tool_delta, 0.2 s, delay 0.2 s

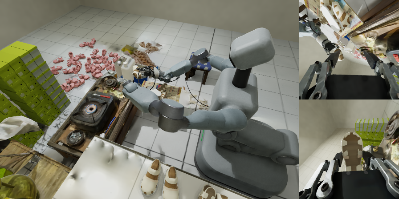R -115 870 1034, -91 -35 -20, -37 93 4, 56. L -118 866 827, -4 70 72, -84 36 -40, 73. Camera 1093, 0 77 64, 100 0 0

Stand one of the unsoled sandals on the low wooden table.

R505499499500502500459 L482487522522481482499
